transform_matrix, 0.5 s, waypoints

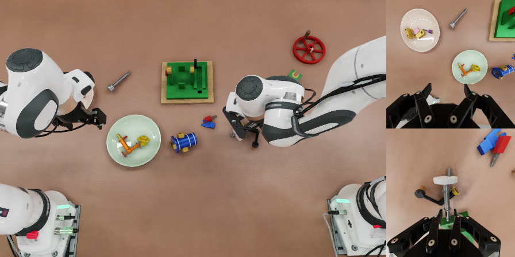R 303 -220 34, 9 -26 -96, 89 46 -4, 36. L 238 353 195, -6 0 -100, 2 -100 0, 88. Camera -66 13 1039, 33 1 -94, -2 -100 -2
right matrix: -0.454 0.886 0.093 0.303 0.847 0.462 -0.264 -0.220 -0.277 -0.041 -0.960 0.034; gripper: 0.036
left matrix: 0.998 0.018 -0.058 0.238 0.018 -1.000 0.000 0.353 -0.058 -0.001 -0.998 0.195; gripper: 0.088

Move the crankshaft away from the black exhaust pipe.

right matrix: -0.454 0.886 0.092 0.303 0.846 0.461 -0.266 -0.221 -0.278 -0.043 -0.960 0.034; gripper: 0.000
left matrix: 0.998 0.018 -0.059 0.238 0.018 -1.000 -0.001 0.353 -0.059 0.000 -0.998 0.195
